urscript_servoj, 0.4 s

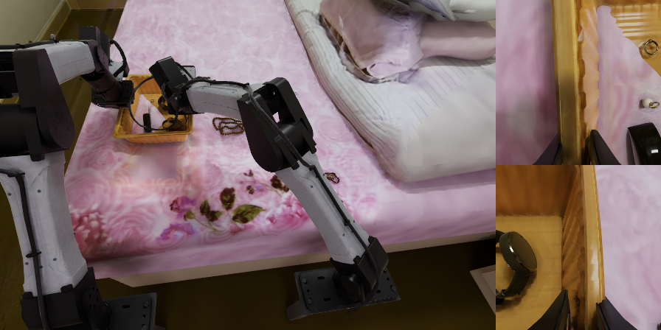R joints 38 147 123 -22 30 26, 561 73 64, 78 -3 -63, -3 -100 1, 18. L joints 2 134 111 -41 2 3, 559 264 64, 44 -1 -90, -3 -100 0, 17. Camera -68 14 569, 59 -14 -80, -14 -99 7
servoj([0.6555, 2.5741, 2.1471, -0.3804, 0.5150, 0.4597]) # right
rq_move(209) # right
servoj([0.0401, 2.3335, 1.9385, -0.7140, 0.0300, 0.0531]) # left
rq_move(210) # left

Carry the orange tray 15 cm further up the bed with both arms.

servoj([0.6412, 2.5903, 2.1292, -0.3524, 0.4757, 0.4517]) # right
rq_move(226) # right
servoj([0.0348, 2.3509, 1.9114, -0.6668, 0.0318, 0.0430]) # left
rq_move(226) # left
